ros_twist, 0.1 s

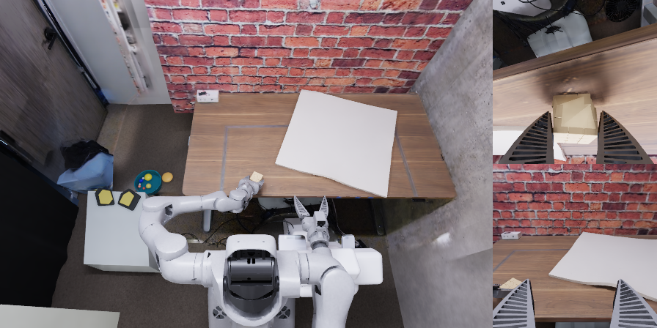R 346 -260 239, 94 0 -34, -1 -100 -1, 119. L 540 -24 35, 66 -27 -70, 34 94 -4, 72. Camera -131 -1 1399, 49 2 -87, 0 -100 -2

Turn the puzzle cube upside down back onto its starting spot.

right_twist: {linear: {x: 0.000, y: 0.000, z: 0.000}, angular: {x: 0.00, y: 0.00, z: 0.00}}
right_gripper: {position: 0.119}
left_twist: {linear: {x: 0.001, y: -0.004, z: -0.004}, angular: {x: 0.00, y: 0.00, z: 0.00}}
left_gripper: {position: 0.065}
